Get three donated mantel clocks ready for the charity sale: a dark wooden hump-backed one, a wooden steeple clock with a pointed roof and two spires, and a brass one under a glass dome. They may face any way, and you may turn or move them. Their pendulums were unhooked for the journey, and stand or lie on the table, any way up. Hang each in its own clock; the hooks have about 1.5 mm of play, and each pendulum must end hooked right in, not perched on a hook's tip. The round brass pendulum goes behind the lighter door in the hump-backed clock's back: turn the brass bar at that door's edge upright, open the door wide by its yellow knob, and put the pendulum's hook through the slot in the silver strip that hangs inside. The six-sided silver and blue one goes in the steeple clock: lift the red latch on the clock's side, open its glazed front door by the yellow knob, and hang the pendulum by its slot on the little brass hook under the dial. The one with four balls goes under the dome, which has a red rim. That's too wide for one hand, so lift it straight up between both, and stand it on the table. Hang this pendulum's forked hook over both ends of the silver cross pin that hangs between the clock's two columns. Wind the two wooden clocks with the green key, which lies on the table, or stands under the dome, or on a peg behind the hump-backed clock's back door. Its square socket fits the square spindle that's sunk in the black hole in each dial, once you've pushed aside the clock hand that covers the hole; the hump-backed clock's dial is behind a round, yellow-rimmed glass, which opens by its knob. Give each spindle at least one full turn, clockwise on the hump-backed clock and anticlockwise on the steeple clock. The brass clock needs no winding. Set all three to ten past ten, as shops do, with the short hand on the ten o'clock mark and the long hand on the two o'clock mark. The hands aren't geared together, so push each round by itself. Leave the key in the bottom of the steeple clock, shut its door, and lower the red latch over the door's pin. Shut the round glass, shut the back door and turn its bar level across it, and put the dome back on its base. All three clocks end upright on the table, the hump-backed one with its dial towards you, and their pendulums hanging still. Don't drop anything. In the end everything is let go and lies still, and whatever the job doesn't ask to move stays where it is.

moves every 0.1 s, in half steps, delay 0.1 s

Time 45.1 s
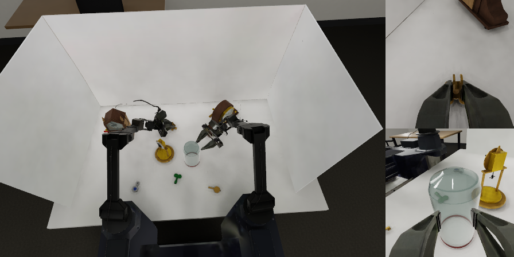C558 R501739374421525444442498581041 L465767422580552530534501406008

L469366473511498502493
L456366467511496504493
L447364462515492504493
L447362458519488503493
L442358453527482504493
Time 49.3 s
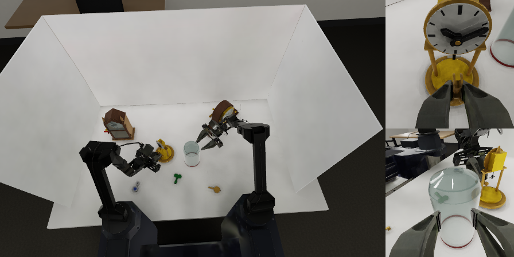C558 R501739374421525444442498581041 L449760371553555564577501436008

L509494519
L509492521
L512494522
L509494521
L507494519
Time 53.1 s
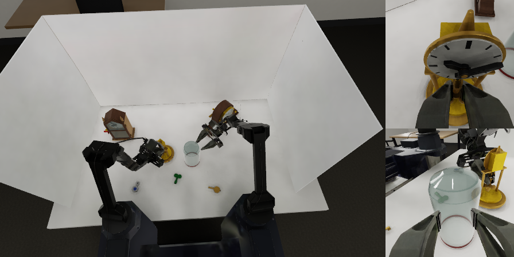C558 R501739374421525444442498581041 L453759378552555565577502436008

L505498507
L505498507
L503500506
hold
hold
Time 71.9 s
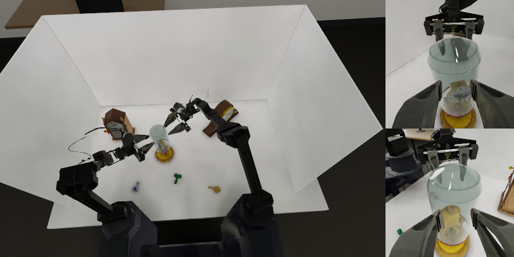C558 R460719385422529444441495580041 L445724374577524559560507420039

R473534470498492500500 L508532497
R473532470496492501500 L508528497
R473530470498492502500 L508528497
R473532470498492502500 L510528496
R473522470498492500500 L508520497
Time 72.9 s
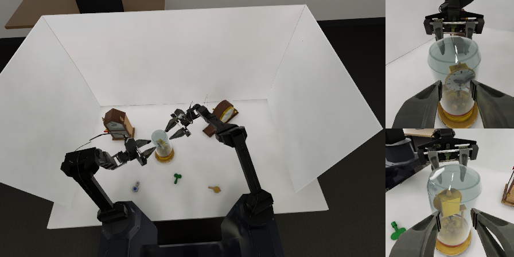C558 R460730385422529444441495580041 L445736374577525559559506420039

R473516472498492500500 L508514497
R473510472498492502500 L508508497
R473508472498492502500 L510504496
R473504472498492502500 L508500499
R473502472498492502500 L510500498
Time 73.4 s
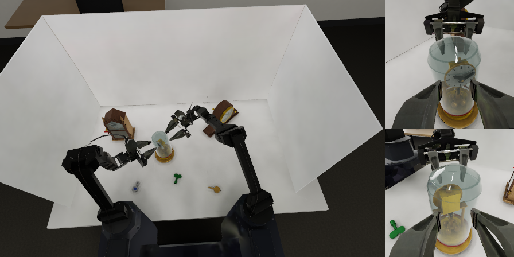C558 R460733385422529444441495580041 L445738374577525559560506420039

R473502472498492500500 L510500498
R473502472498492500500 L508500499
R473502472498492502500 L508498499
R473502472498492502500 L508498499
R473502472498492500500 L508498499
R473502472498492500500 L508500499
R473502472498492502500 L508498499
R475504472498492502500 L508500499
R473502472498492500500 L508498499
R473502472498492500500 L508498499
R473502472498492500500 L508500499
R473504472498494500500 L508498499
R473502472498492502500 L508498499
R471504468498492502500 L505502495
R468508465498492500500 L505506491
R468510463498492500500 L502508489
R466512463498492500500 L500510490
R468514465496492503500 L503512491
R468516467496492503500 L503512493
R468518467496492501500 L505514493
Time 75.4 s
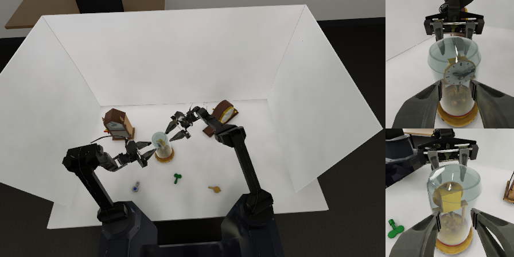C558 R460734384422529445441495581041 L445739374577524559559506420039

R468516467498492500500 L505514495
R468514467498492502500 L506512497
R468516467498492500500 L506514497
R471516468498492500500 L505514495
R470522466498492500500 L505518495
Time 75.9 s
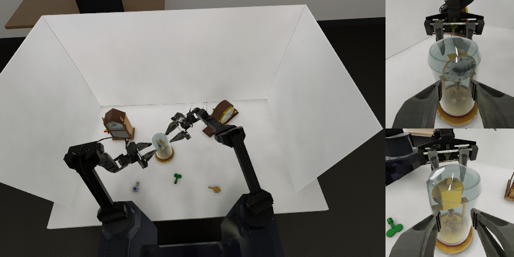C558 R460736384422529445441495580041 L445742373577524559560506420039

R471520468498492500500 L506512497
R471518470498492500500 L506510497
R471518468498492498500 L505508495
R471516470498492498500 L506506497
R473516470498492498500 L505506495
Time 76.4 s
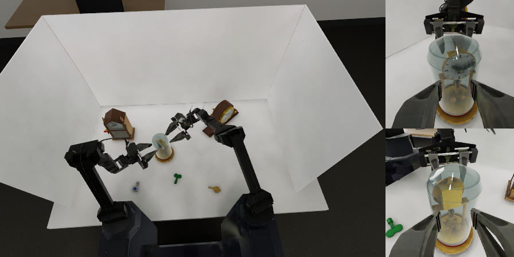C558 R460737384422528444441495580041 L445743373577523559560506420039

R473516470498492498500 L504506497
R473518470498492498500 L506506497
R473516470498492498500 L506506497
R473516472498492498500 L506506497
R473516472498492498500 L505506495
R473516472498492498500 L506506497
R473516472500492498500 L504506497
R473516472500492498500 L504506497
R473516472500494498500 L503506495
R482514479500492498500 L494504489
R489510484498492498500 L487502484
R496508488500494498500 L483500481
R495504493 L486498486
R500502498 L484494488
R504500501 L486494486
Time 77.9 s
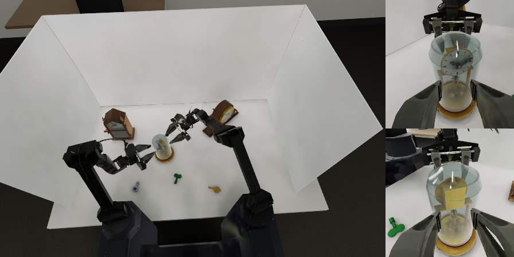C558 R460737382423528442439495579041 L443743371578524558558506419039

R509500505 L482492487
R511498508 L481492485
R514496512 L481492485
R512496512 L488494488
R506498511 L491496491
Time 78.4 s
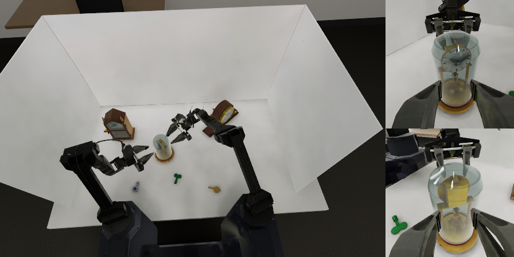C558 R461737382424528441438496578041 L440742369578524558558506419039

R504496510 L495496495
R504498510 L495496495
R504496510 L495496495
R504498510 L497498494
R503500508 L495498497
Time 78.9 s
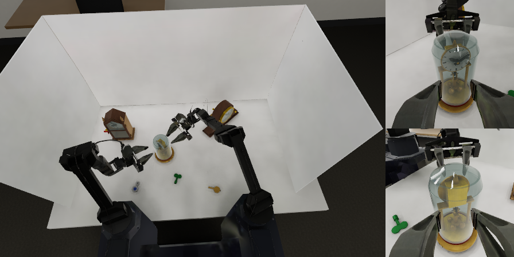C558 R462737382424528441438495578041 L440742369578524558558506419039

R501500506
hold
hold
hold
hold
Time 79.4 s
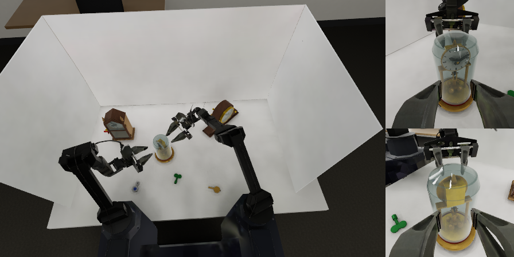C558 R462737383424528441438495578041 L440742368578524558559506419039

hold
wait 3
R519490517497502496500
R536480535497504492500
R546464561490520477500
R547450579486534462500
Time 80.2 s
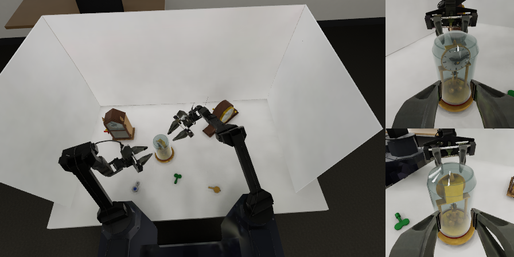C558 R465736387424530442440501580041 L440742368578524558559506419039

R546438584484544454500
R546424582486546454500
R551430575486548454505
R556434568486548454505
R561440561489550455506
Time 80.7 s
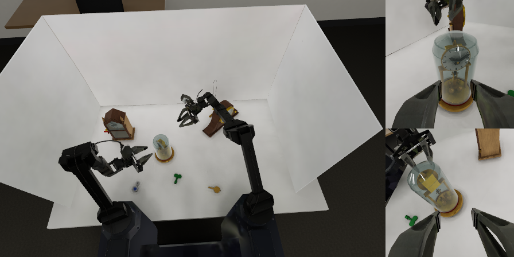C558 R475728404424551460476535591043 L440742369578524558559506419039

R560442557489550455500
R563444551489552457506
R564448546489554457500
R568452542491556459506
R567454540494556461500
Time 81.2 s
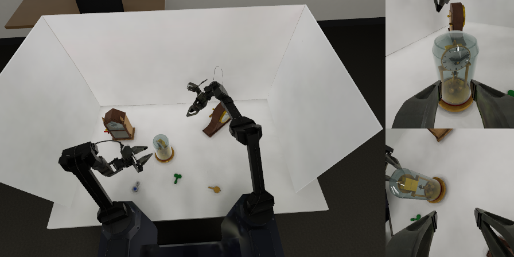C558 R488723417435573479529549582052 L440742368578524558559506419039

R569458537496558462505
R571460535496558464500
R570460531498560464505
R572462529500562465500
R569462525503562467506
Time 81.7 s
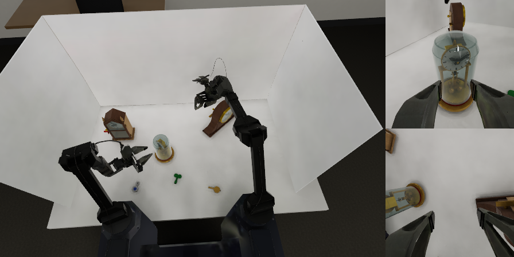C558 R503721425456590497576539552060 L440742368578524558559506419039

R568466521505562467500
R568476517505562467505
R565476516507562468500
R558478511511562470500
R552478508513562469500
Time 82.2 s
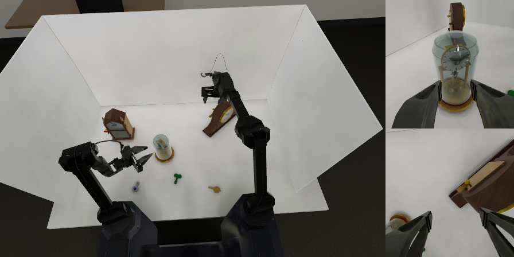C558 R520719431483598513599517504066 L440742368578524558559506419039

R546480509518562471500
R539482506520560470500
R535484506524560472500
R532486507528558471500
R519490507534556474500
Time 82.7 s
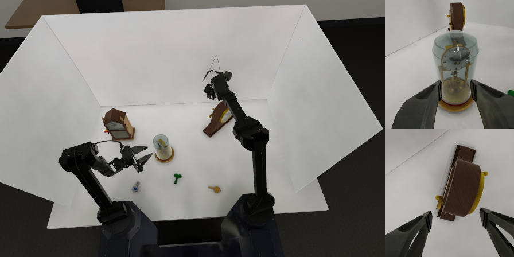C558 R533718434515596524588498453066 L440742368578524558559506419039

R509494507538554474500
R503492504527532481500
R498490500515508490500
R500492500505498493500
R502490500
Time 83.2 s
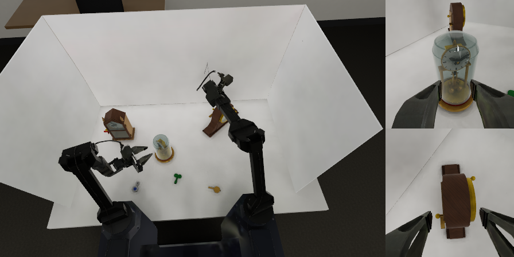C558 R536718434535588533570499429066 L440742368578524558559506419039

R502490500
R500490500
R498492500
R496490501
R498492500
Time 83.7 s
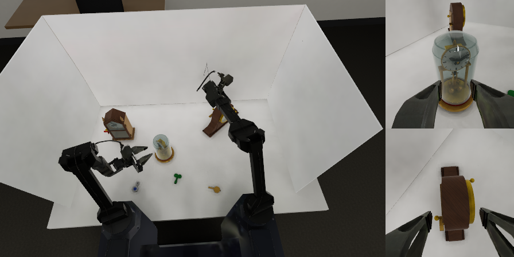C558 R536718434536587533571498429066 L440742368578524558559506419039

R498494500
R500496500
hold
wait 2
R506522499
R510536498
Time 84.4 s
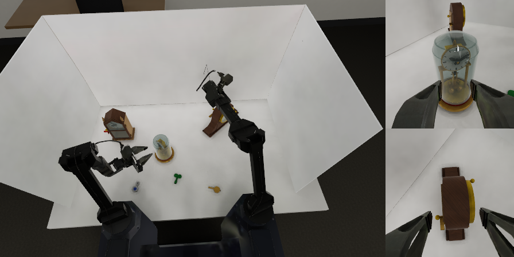C558 R536717434536587534571498430066 L440742368578524558559506419039

R510538500
R515532504
R517528507
R517530507
R519528507
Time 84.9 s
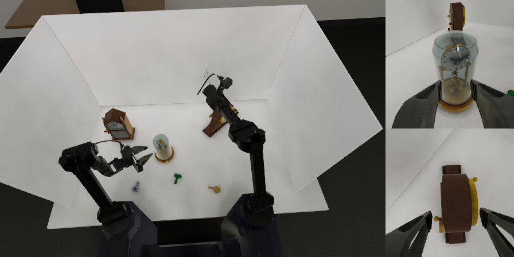C558 R536722435535587536572499431066 L440742368578524558559506419039

R517530505
R517532505
R515536506
R517540505
R517538505
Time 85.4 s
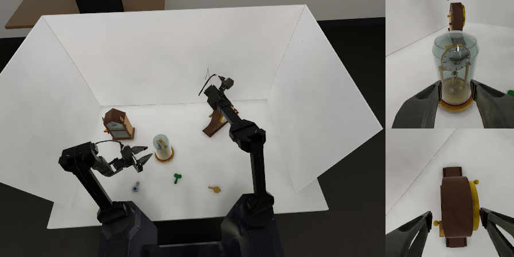C558 R538724436535586537572500431066 L440742368578524558559506419039

R515532504
R512530502
R510526500496502499460
R512526500496504499460
R512526500496504499460
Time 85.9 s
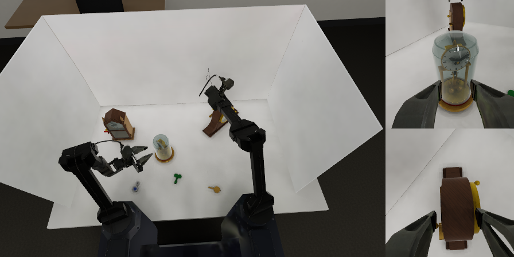C558 R538725436535586537572500431044 L440742368578524558559506419039

R512526500496502499467
R510518500496502499479
R510518498496502499495
R510518496494502499500
R510518496494502499500
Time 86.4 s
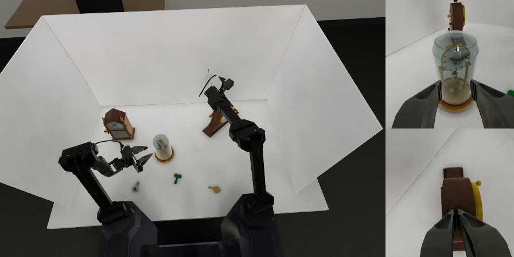C558 R538726437535586537572501431000 L440742368578524558559506419039

R510518496494504499500
R510518496
R510518498
R510518498
R510518496
R510518498
R510518496
R510518496
R508518499
R510500498496502501514
R508484499496502501505
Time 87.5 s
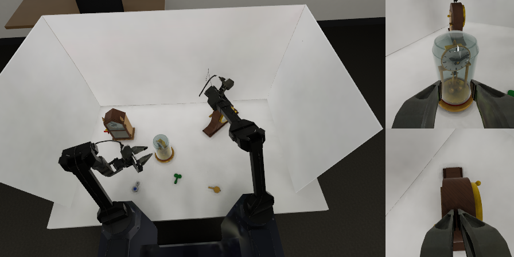C558 R538726437535586536572500430002 L440742368578524558559506419039

R508484497485502510530
R500484498479502522527
R498490500475502530540
R496496501473502533536
R494498503481500523525
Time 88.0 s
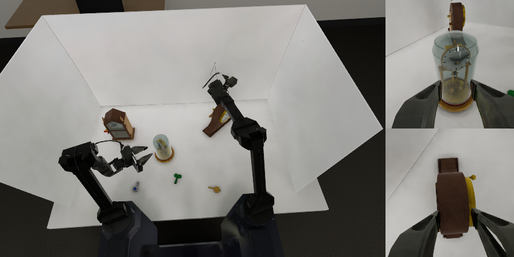C558 R539725435525594523571498430050 L440742368578524558559506419039

R494498503492500513509
R492496503
R492494503
R495496505
R495496505
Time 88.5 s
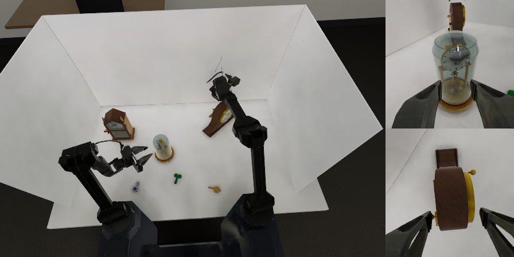C558 R539725435518597517570499429066 L440742368578524558559506419039

R495498505
R496498501
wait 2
R500506502
R502514502
R503518504
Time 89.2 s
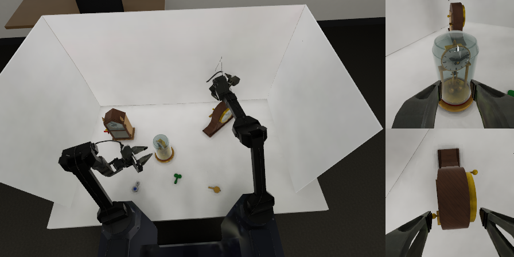C558 R539725435517597518571500429066 L440742368578524558559506419039

R504522501
R508526501
R510526500
R510524498
R510518496
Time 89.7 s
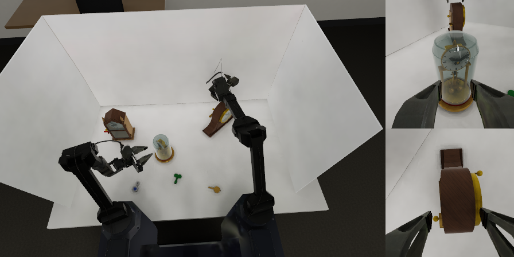C558 R538728437517597519571501430066 L440742368578524558559506419039

R510512496
R507512495
R509512494
R510510496
R508508497
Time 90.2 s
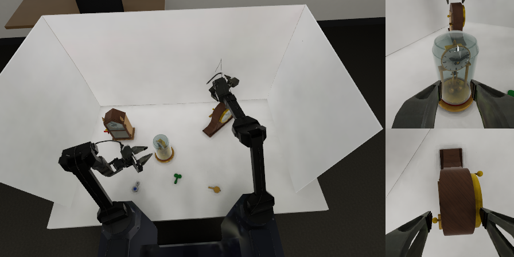C558 R539729437517597518571501430066 L440742368578524558559506419039

R504504497
R502504498
hold
hold
hold
R498498500500498500471
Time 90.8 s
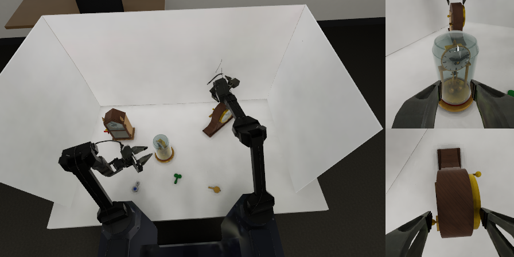C558 R540730436517597517571500429066 L440742368578524558559506419039

R498498500502498500471
R500498500500500498483
R500498500500500500489
R502498502500500500489
R500498502502500500488
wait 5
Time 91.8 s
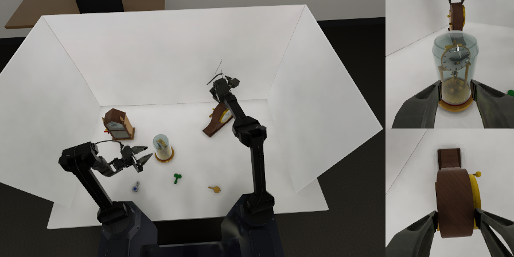C558 R540730436517597518571500430050 L440742368578524558559506419039

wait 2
R500488500500498500490
R498476500500496500490
R501476496500474500490
R503476493500454500490
R501478492502442502490
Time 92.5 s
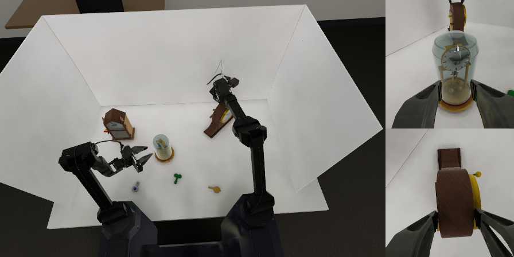C558 R540730436517597518577498437050 L440742368578524558559506419039

R498480490503440504490
R494478491503438506490
R494478489503438504490
R496478488505440503490
R498478490505440505490
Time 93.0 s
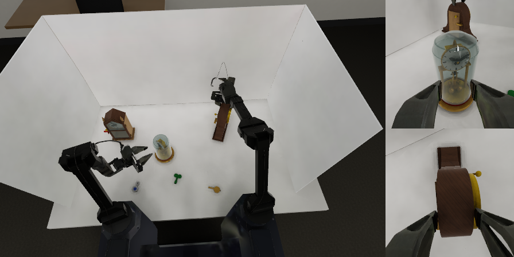C558 R540730434506597522598498479050 L440742368578524558559506419039

R498478490505440505490
R498476490503440504490
R499476492503440504490
R496476490503440506490
R492478489503442508490
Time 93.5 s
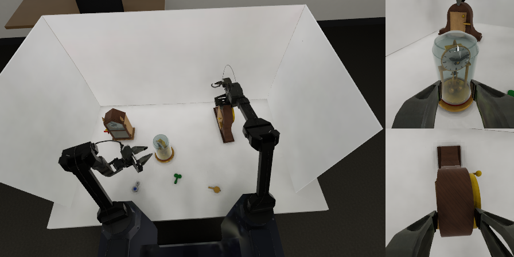C558 R540730431495598521596499528050 L440742368578524558559506419039

R490478489503442508490
R492478489503440506490
R494476489503440506490
R494476491501442506490
R493476493501442508490
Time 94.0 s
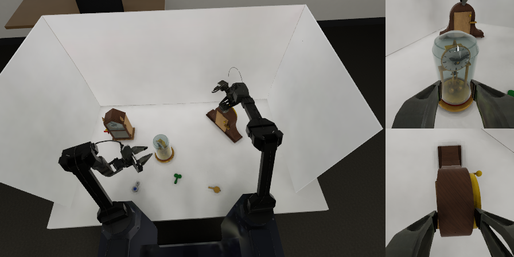C558 R539730427484598514572502569050 L440742368578524558559506419039

R493478497503442508490
R492478499503442508490
R494476501503442508490
R494478501503442508490
R494480501503444508490
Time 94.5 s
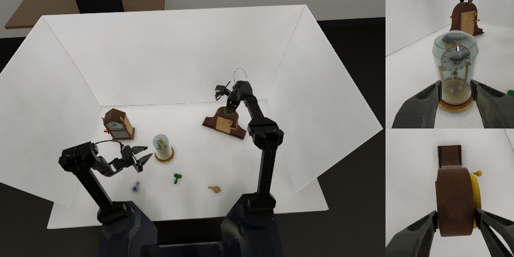C558 R540729422478598503531504595050 L440742368578524558559506419039

R494478501503444508490
R494478501501442508490
R494480499501442508490
R492486501503462508490
R491492506503482506490
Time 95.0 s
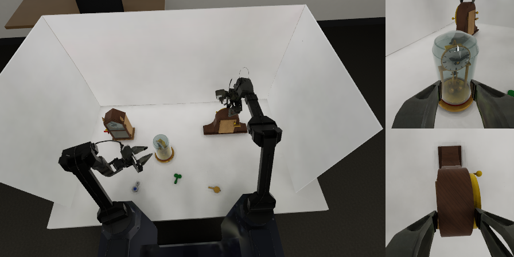C558 R541729419478597491486506599050 L440742368578524558559506419039

R489498508503494506490
R491502509503498506490
R491500508503500506490
R491500508503498506490
R491500508503498506490
R491500508503498506490
R491500506503500506518
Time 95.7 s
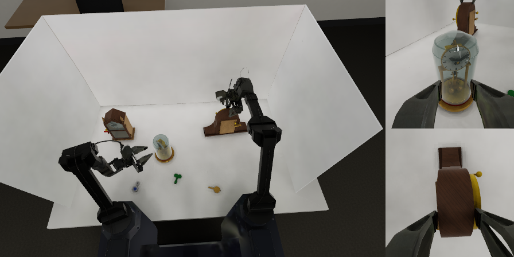C558 R541729418478597491482505598050 L440742368578524558559506419039

R491500506503500506518
R490500502501500504513
R493500497
hold
hold
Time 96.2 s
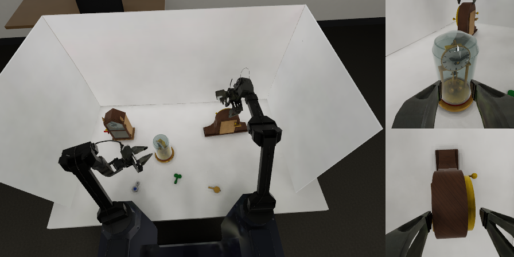C558 R540729420476597493482503598066 L440742368578524558559506419039

hold
hold
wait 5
R504486497
R509472492
R515448493
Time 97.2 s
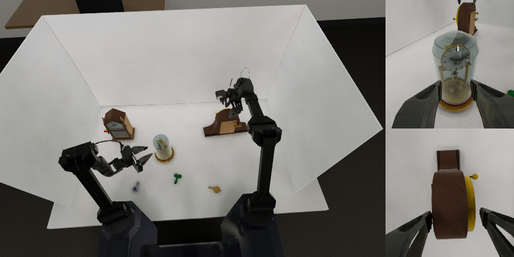C558 R540729419475596491481504598067 L440742368578524558559506419039

R520426499
R515416504529502491500
R509420507552504483500
R508434497564502480500
R504448485564500480500
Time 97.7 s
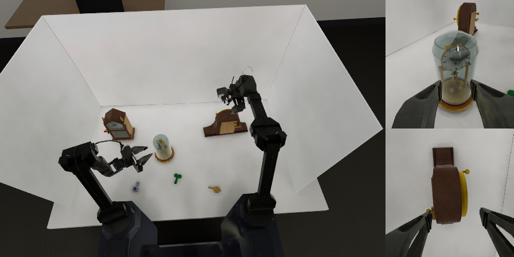C558 R542719419480598507481490598067 L440742368578524558559506419039

R514464471562500480500
R524472464560500480500
R535488452556500483490
R542498445552498485490
R546518436546500486485
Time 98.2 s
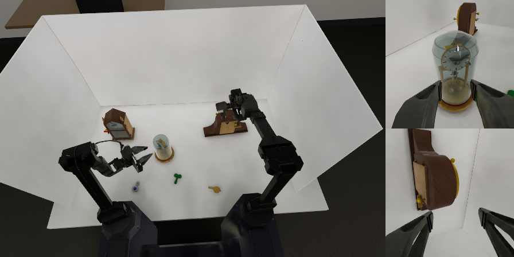C558 R545714412492587548476451584060 L440742368578524558559506419039

R554534431543500489491
R555556428539502494485
R559570428536504496490
R553576439533506501485
R546580448529506503490
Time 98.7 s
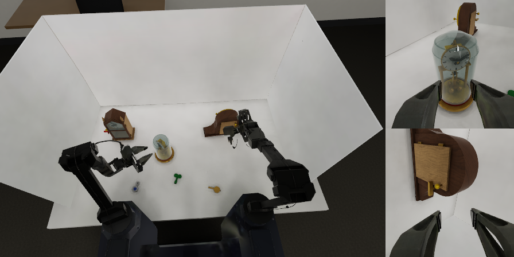C558 R555724399496568573473429565038 L440742368578524558559506419039

R531574469528504510487
R523574482527502514492
R514566500529502516495
R508558511531502517500
R501554518533500517500
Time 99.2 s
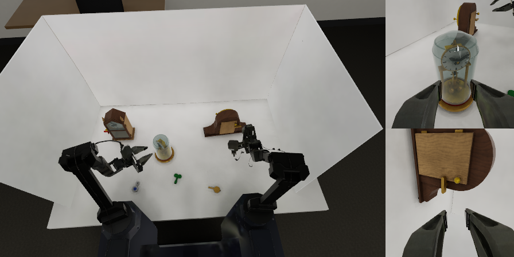C558 R560737396493548587481414547023 L440742368578524558559506419039

R497548521535500517500
R493546519537498516500
R489542522541498516500
R488540512543498513500
R484538501545498513500
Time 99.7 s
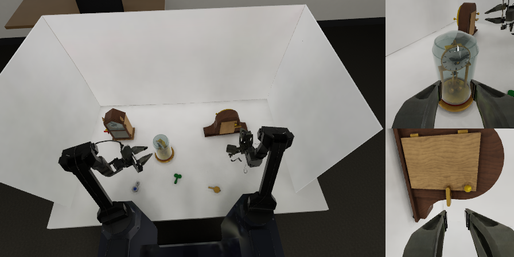C558 R558746402489521597492402520023 L440742368578524558559506419039

R487524494530498509500
R489510494513498504500
R493504495
R495504495
R495504495
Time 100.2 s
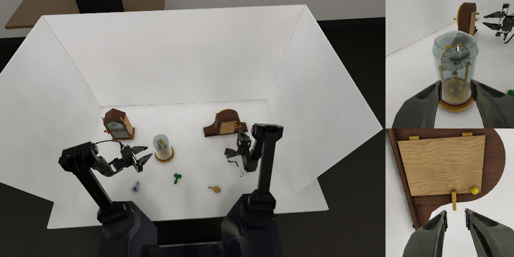C558 R557750403489505599496400504023 L440742368578524558559506419039

R495504495
R497502494
R497502496
R497502496
hold
